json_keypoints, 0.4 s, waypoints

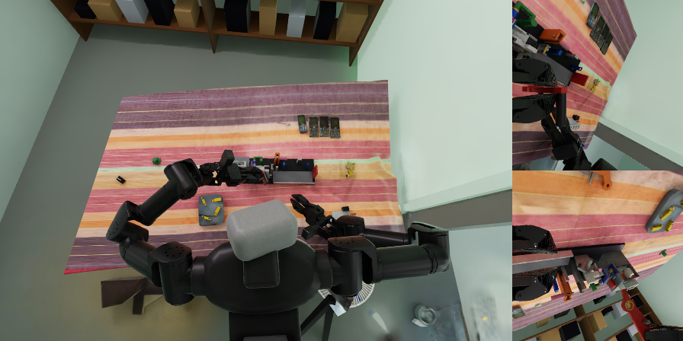R 281 -170 115, 69 57 -45, 63 -17 75, 20. L 362 -26 272, 9 -89 -45, -93 -23 27, 8. Camera 66 0 1286, 30 0 -96, -5 -100 -2
{"right": {"points": [198.6, -238.9, 168.9, 268.6, -166.8, 100.5, 293.7, -173.7, 130.4]}, "left": {"points": [350.7, 80.2, 326.2, 348.4, -29.7, 275.9, 375.0, -23.1, 268.3]}}

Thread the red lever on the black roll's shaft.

{"right": {"points": [200.5, -238.2, 169.4, 270.3, -166.0, 100.8, 295.7, -172.9, 131.2]}, "left": {"points": [352.5, 68.6, 308.3, 348.8, -35.6, 248.1, 368.1, -32.0, 244.0]}}
